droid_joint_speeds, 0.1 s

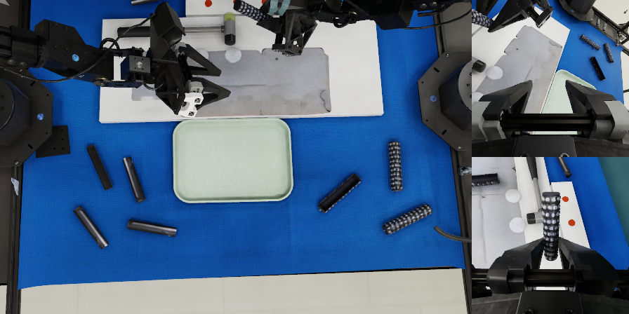R joints -22 4 41 1 -2 -15, 165 -57 90, 28 67 -68, 96 -21 18, 19. L joints 3 -2 48 4 -17 -32, 21 32 132, 4 -86 -50, -86 -29 42, 50. Camera -268 10 925, 19 -1 -98, -4 -100 0

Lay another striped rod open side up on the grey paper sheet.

[0.29, 0.02, 0.33, 0.14, -0.95, 0.01, 0.91, -0.06, -0.06, 0.22, -0.14, -0.59, 0.56, 0.20]
